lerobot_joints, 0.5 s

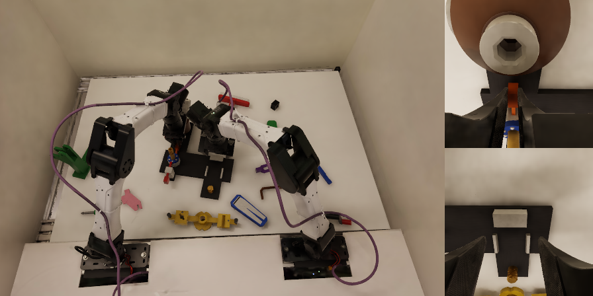R joints 44 121 99 -56 16 54, 324 -17 71, 33 -6 -94, -20 -98 -1, 63. L joints -24 127 99 -53 -1 -13, 395 130 33, 17 -5 -98, -19 -98 2, 11. Camera -169 -24 945, 51 -1 -86, -4 -100 -1
{"right_j1.pos": 44.3, "right_j2.pos": 121.0, "right_j3.pos": 98.6, "right_j4.pos": -56.2, "right_j5.pos": 16.0, "right_j6.pos": 54.5, "right_grip.pos": 76, "left_j1.pos": -23.6, "left_j2.pos": 126.8, "left_j3.pos": 99.3, "left_j4.pos": -52.5, "left_j5.pos": -1.0, "left_j6.pos": -13.1, "left_grip.pos": 13}

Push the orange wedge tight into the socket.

{"right_j1.pos": 44.3, "right_j2.pos": 121.0, "right_j3.pos": 98.6, "right_j4.pos": -56.2, "right_j5.pos": 16.0, "right_j6.pos": 54.5, "right_grip.pos": 77, "left_j1.pos": -24.5, "left_j2.pos": 128.5, "left_j3.pos": 101.9, "left_j4.pos": -57.7, "left_j5.pos": -1.1, "left_j6.pos": -13.1, "left_grip.pos": 0}
